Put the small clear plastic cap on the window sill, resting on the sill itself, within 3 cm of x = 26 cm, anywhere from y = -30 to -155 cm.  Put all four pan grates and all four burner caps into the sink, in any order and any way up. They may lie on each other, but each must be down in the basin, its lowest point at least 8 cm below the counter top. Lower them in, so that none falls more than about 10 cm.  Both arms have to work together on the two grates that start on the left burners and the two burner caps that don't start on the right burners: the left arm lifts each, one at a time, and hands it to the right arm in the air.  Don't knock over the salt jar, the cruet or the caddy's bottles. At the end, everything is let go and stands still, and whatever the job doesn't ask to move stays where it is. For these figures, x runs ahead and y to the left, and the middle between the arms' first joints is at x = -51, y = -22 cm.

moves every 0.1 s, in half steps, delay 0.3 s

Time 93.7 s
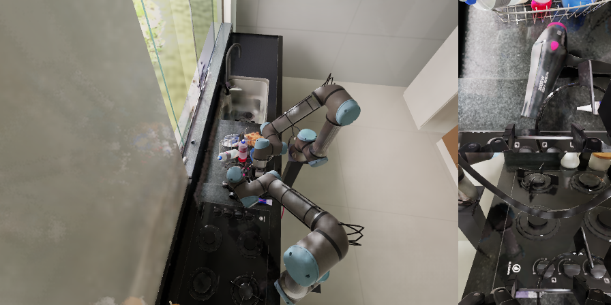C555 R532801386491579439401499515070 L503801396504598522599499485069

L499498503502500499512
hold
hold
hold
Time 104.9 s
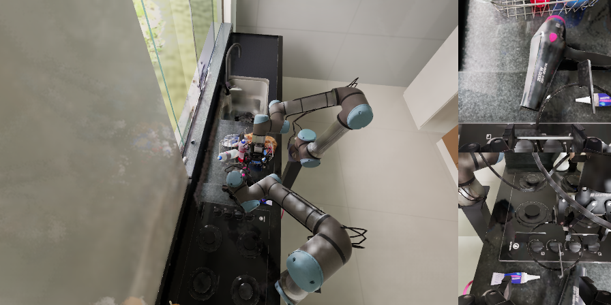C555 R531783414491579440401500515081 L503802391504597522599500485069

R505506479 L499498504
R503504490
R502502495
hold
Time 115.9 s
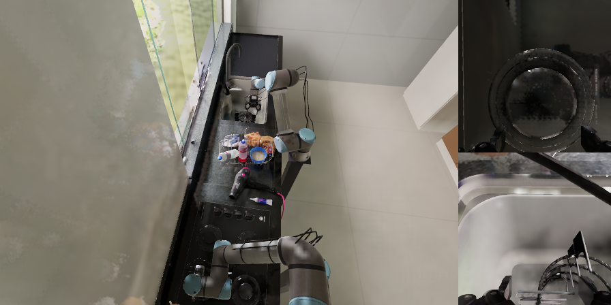C555 R547864607491579439401500514081 L457835271500600500599500485088

L503528503
L505520509
L505514513
L505510513
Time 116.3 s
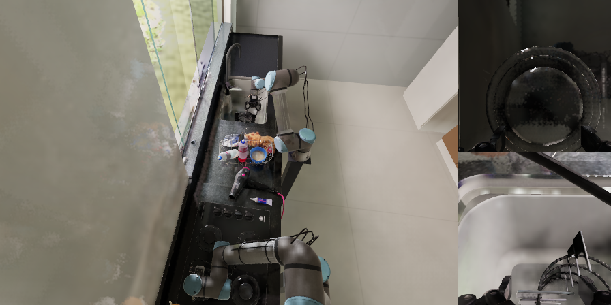C555 R547864607491579439401500514081 L456839271500600500599500485088

L503506509
L502504506500500500487
L503504503500500500487
L503502501500500500487
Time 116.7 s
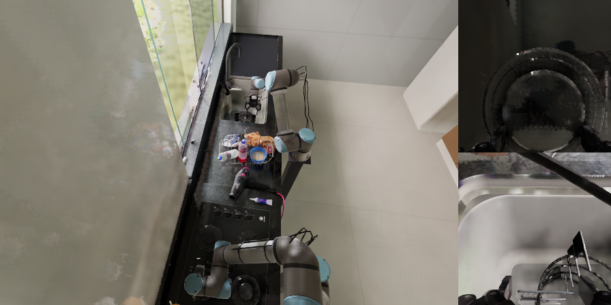C555 R547864607491579440401500514081 L457841272500600500599500485088

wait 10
L503498501
L503494501
L503486501
L503478501
L501472502
L499468503
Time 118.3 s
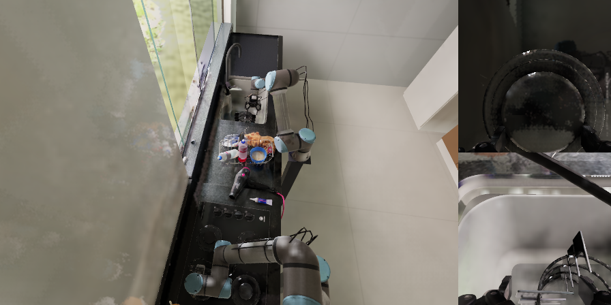C555 R547864607491579440401500514081 L457841273500600500599500485088

L501474502
L500482500
L500488500
L500494500
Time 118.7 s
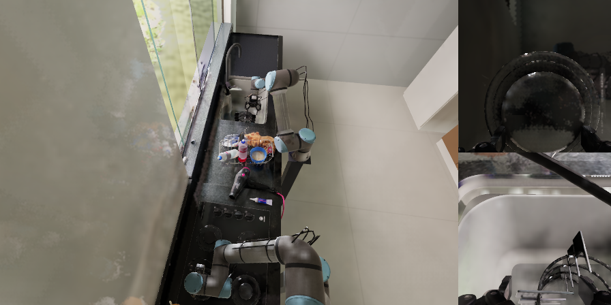C555 R547864607491579440401500514081 L457838273500600500599500485088

L500496500
hold
hold
hold
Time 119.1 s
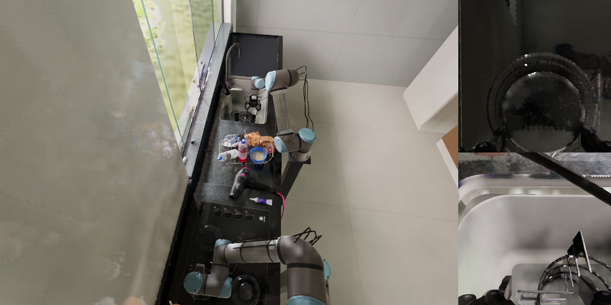C555 R547864607491579440401500514081 L457837273500600500599500485088

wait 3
R501472510 L501468502
R504444522 L501436504
R491392518 L520398538510500499490
R478348510 L537370574518500498490
R454328467 L563380624532500495490
R435322423 L585398663542500493490
R433324382 L600420692549500493490
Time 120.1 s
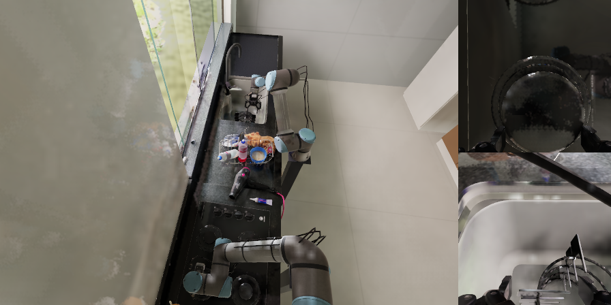C555 R547860608491579439401500514081 L457832274500600500599500485088

R439330352 L612438707552500492490
R453334332 L617446715554500491490
R464338320 L618448719556500491490
R474340314 L619450721556500491490
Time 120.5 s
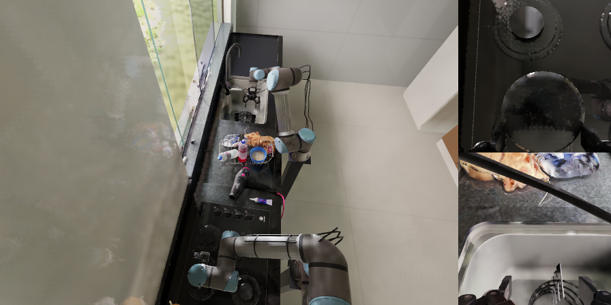C555 R540837601491579439401500514081 L466817292502599517599500485088

R484342311 L619450721556500491490
R487346307 L619452721554500489490
R490348304499498503500 L621454720550500491490
R490356300499492509500 L621456720544500493490
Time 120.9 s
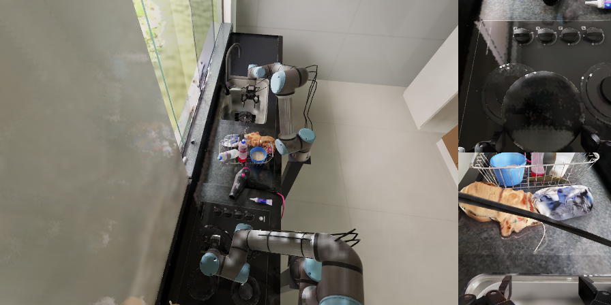C555 R535818581491579439401500514081 L480810318505592539599501485087

R491362295500486513500 L621458720540500492490
R490372287501478521500 L623460720534502494490
R491382283501470527500 L623462720528502494490
R488398275503460537500 L622466718522502496490
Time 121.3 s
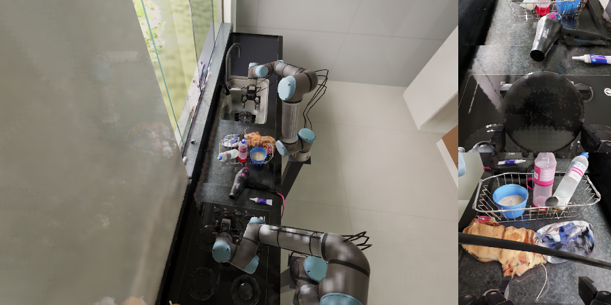C555 R534799558491579439401499513081 L493805345508582557599500486087

R489410271503450544500 L621470716518500496490
R487426265502440554500 L608476691511500496490
R486440263502432561500 L596482668508500497490
R486456276504428564460 L567488616
